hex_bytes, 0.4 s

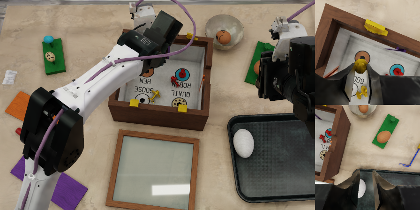R 252 651 342, -8 69 72, 99 -1 13, 25. L -35 760 474, -15 75 65, 97 0 23, 22. Camera 855, 0 92 40, 100 0 0

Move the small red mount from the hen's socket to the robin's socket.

73986E76885880D7BCB6178E7FB87780780580FE13
